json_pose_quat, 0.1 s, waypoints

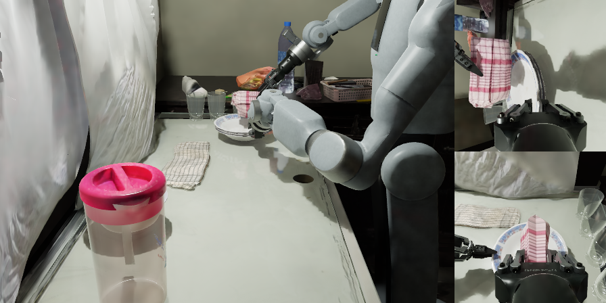R 388 -427 145, 68 17 -71, 17 -98 -7, 42. L 408 -298 57, 22 -83 -51, -14 49 -86, 15. Camera 359 1105 553, 8 -92 -38, -100 -9 0
{"right": {"position": [0.388, -0.427, 0.145], "rotation": [0.066, -0.922, -0.067, -0.375], "gripper": 0.042}, "left": {"position": [0.408, -0.298, 0.057], "rotation": [0.063, -0.117, 0.860, -0.493], "gripper": 0.015}}

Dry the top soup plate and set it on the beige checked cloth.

{"right": {"position": [0.412, -0.410, 0.140], "rotation": [0.066, -0.922, -0.068, -0.376], "gripper": 0.000}, "left": {"position": [0.411, -0.308, 0.051], "gripper": 0.016}}
